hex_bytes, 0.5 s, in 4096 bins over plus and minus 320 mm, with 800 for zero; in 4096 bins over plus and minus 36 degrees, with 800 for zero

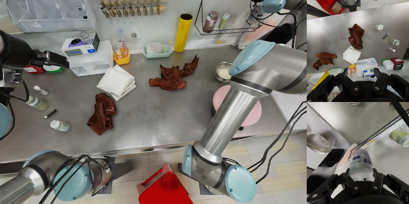R 640 411 814, 36 78 51, -83 1 56, 78. L -345 330 301, 2 88 47, -100 0 4, 88. Camera 746, 0 90 43, 100 0 0

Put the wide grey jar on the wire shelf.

80084C88E800800800911800800800800800800000
